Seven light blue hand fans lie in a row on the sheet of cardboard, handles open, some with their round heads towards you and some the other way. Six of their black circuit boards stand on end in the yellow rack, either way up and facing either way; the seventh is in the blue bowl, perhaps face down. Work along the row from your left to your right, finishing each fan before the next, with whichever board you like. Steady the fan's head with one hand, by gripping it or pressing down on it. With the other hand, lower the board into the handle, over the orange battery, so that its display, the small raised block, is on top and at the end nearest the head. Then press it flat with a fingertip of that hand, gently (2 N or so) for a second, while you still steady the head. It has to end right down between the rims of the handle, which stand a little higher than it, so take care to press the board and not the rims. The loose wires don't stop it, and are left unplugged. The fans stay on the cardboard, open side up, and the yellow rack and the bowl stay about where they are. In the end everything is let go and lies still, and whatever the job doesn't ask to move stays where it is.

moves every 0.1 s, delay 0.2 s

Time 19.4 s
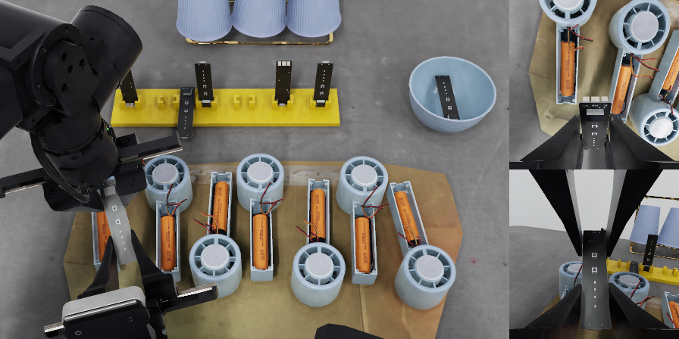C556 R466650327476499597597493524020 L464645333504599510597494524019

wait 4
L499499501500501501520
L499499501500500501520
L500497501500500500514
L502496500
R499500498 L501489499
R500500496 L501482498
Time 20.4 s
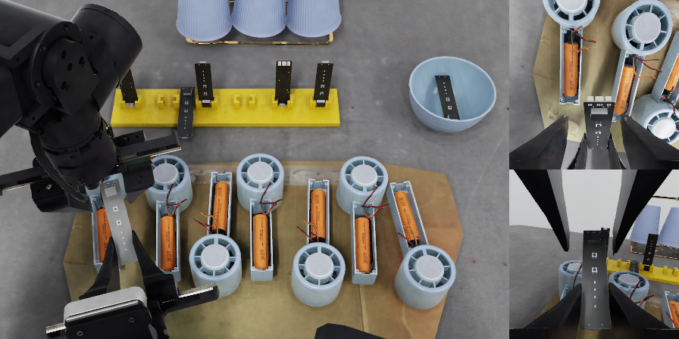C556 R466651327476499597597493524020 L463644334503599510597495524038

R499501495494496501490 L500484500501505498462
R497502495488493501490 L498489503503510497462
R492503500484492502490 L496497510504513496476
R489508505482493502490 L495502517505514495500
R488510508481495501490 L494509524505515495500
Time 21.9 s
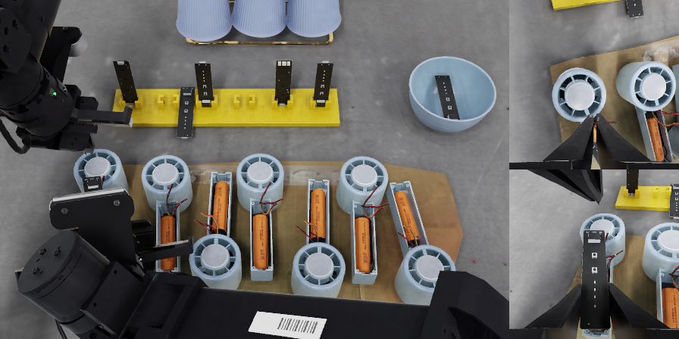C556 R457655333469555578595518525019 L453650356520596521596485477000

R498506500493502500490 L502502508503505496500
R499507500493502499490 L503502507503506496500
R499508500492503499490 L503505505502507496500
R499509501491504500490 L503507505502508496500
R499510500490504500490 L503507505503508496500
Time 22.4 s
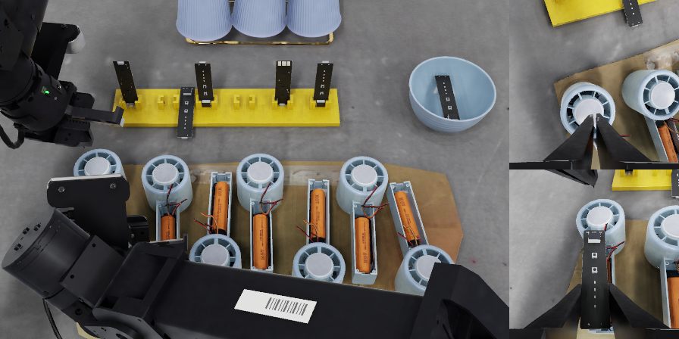C556 R457657334473565571596521518019 L452652359525594522593483467000

R499508499493503499490 L503504504502505496500
R500505499496501499490 L504502503501503497500
R500503499 L504501502501501497500
R499502500 L504500502501501497500
L504500501500501497500
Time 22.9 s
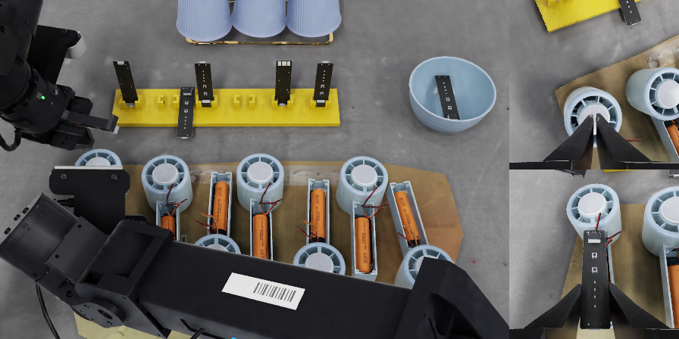C556 R457659334475571566597522513019 L452654360527593523591483462000

L504499501500501497500
L503499501
L502499501
hold
hold
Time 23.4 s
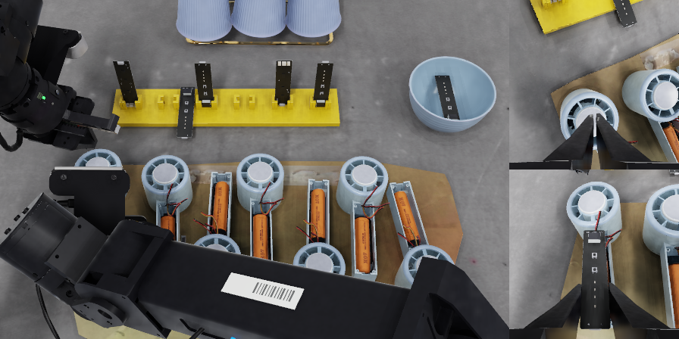C556 R457660334475571566597522513019 L453654360530593523590481462000

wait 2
R499500500502500501490 L501514502
R498501499504501502490 L501525503
R499500499504501501490 L501522502
R499500500503501501490 L501513501
R500502501 L500508501
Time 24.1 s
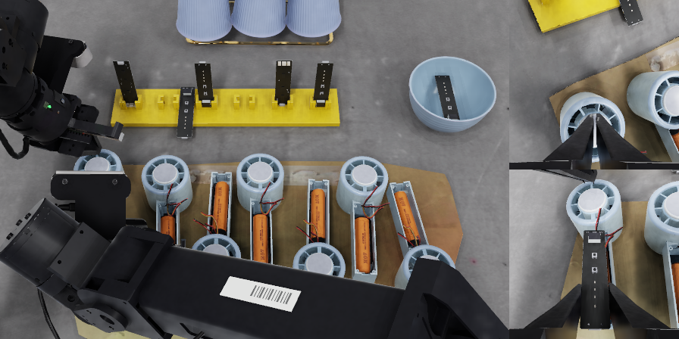C556 R456661334474569568596523513019 L453661361530593522590480462000

R501505501 L499509499
R501505501 L499508499
R501505501 L498510498
R502504501 L497512497
R502502501 L496512496
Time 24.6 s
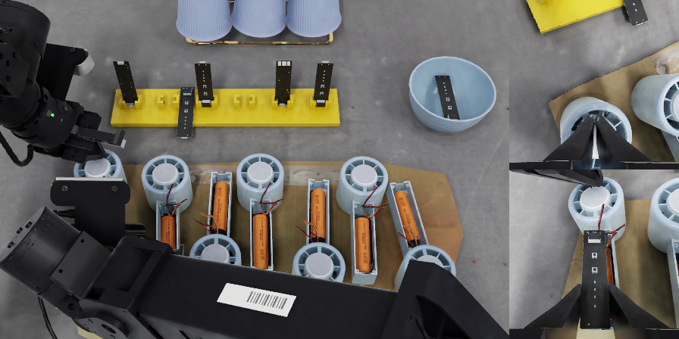C556 R456662334474568568596524513019 L453662362532592524590479461000

R502501501 L496511496498500503500
R502501501 L496511496498500503500
R502501501 L496511495497499503500
R503501501 L496511495497499503500
R503500501 L496511496497499503500
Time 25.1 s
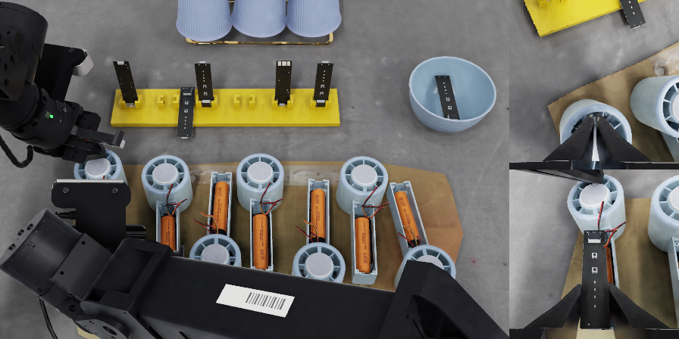C556 R456663334474568568596523513020 L453662362533591525589479460000

R504500501 L496511496497500503500
R504500501 L496511496497500503500
R504499501 L496510496497499503500
R504497501 L496511495497499503500
R504497501 L496511495497499503500
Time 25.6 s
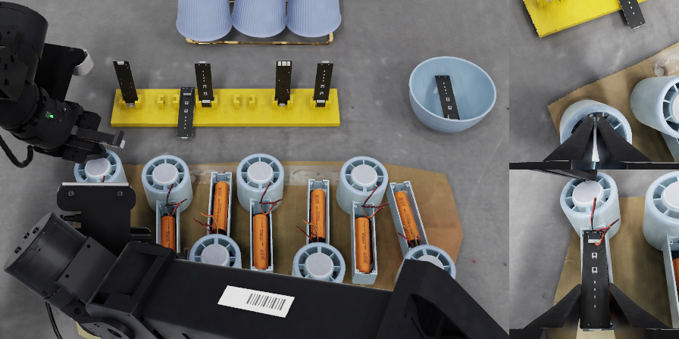C556 R457664334475568569596523513020 L453662362533591525589479460000

R504498502 L496511495497499503500
R504498502 L496510495497499503500
R504498502 L496510495497499503500
R504498503 L496510495497499503500
R504499504 L496511495497500503500
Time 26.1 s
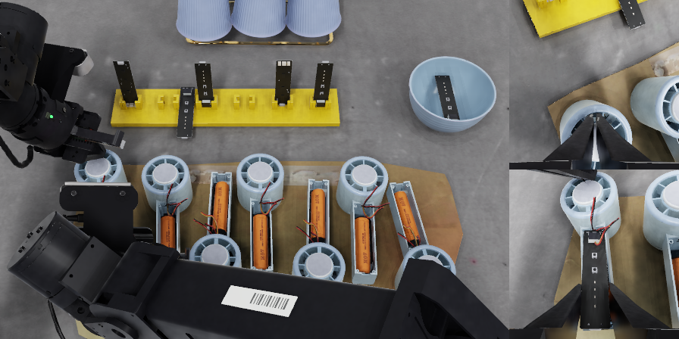C556 R457664334474568568596524513020 L453662362533591526589479460000

R502500504 L496511495497499503500
R501501505 L496511495497499503500
R500501505501499495490 L496511495497499503500
R499502504502499491490 L496511495497499503500
R500503503504499488490 L495511495496499504500
R500503502505499487490 L495511494496499504500
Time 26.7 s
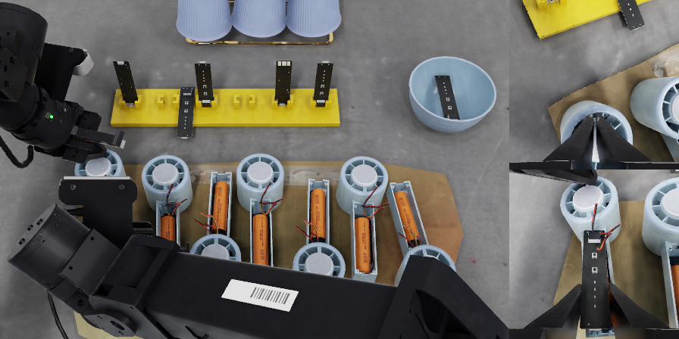C556 R457664335476569568597519514020 L454662362533591526589479460000

R500502502506499488490 L495511494496499504500
R499502501506499490490 L495511494497499504500
R499502501505500493490 L495511494497499504500
R499502501505500495490 L495511494496499504500
R499501501503500498490 L495511494496499504500
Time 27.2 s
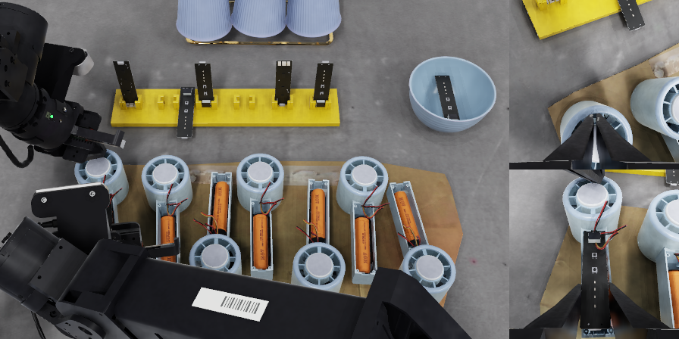C556 R457665335486567573599502517020 L453662362533591526589479460000

L495511494496499504500
L495510495497499503500
L495510495497499503500
L496511494496499504500
L495511494496499504500
L495511494496499503500
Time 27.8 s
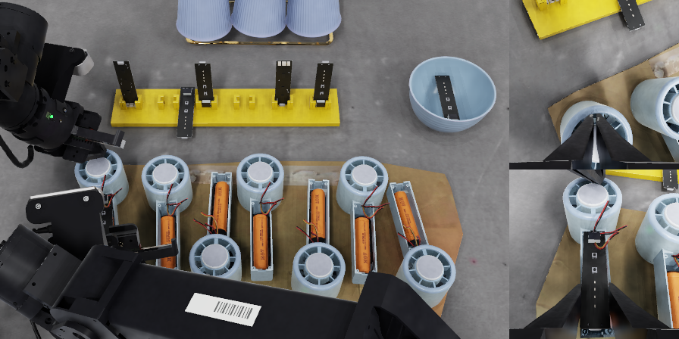C556 R457665335488566574599499517020 L454662362533591526589479460000

L495510495497499503500
L495510494497499503500
L495511494496499503500
L495511494496499503500
L496511494496499503500
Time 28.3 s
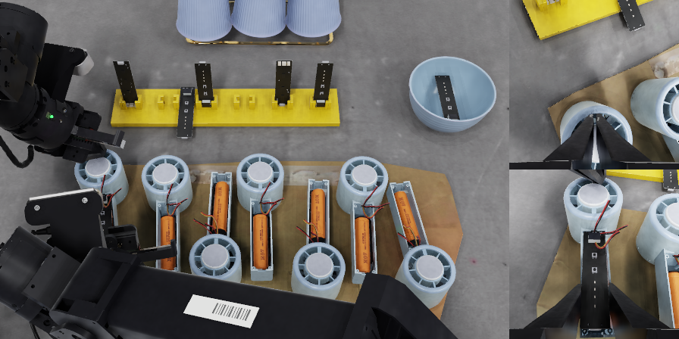C556 R456665335488566574599499517020 L453662362533591526589479460000

L496510494496499503500
L496510494496499503500
R500500500500500500514 L495510494496499503500
R500500500500500500508 L496510494497499503500
L496510494497500503500
R500502496 L495511494496499503500
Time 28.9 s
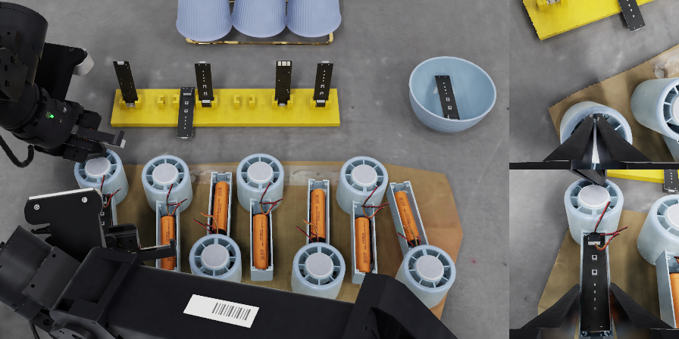C556 R456665336487565575599500516029 L453662362533591526589479460000

R500502496 L496511494496499503500
R500502497 L496510495496499503500
R500501498 L496510494496499503500
R500497498 L495510494496499503500
R499492499 L496511494497499503500
